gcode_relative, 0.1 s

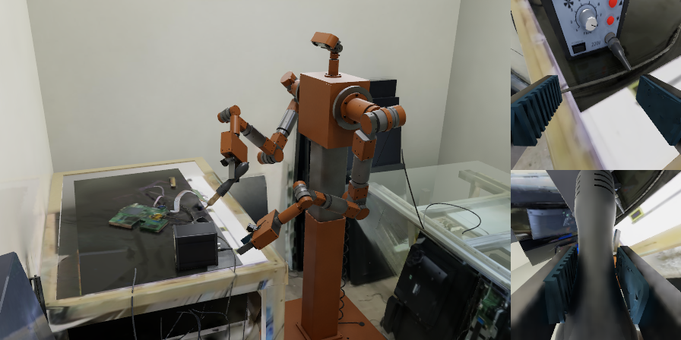R 456 101 264, 23 63 -74, -58 -52 -63, 30. L 473 258 58, 67 -37 -65, -48 -88 0, 65. Camera 945 1677 896, -32 -88 -34, -94 34 0

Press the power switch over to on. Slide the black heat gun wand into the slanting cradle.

T1 G91 G1 X1.9 Y5.7 Z-3.6 A0.2 B1.5 C-1.6 S0.0
T2 G91 G1 X0.0 Y0.0 Z0.0 A0.0 B0.0 C0.0 S64.8
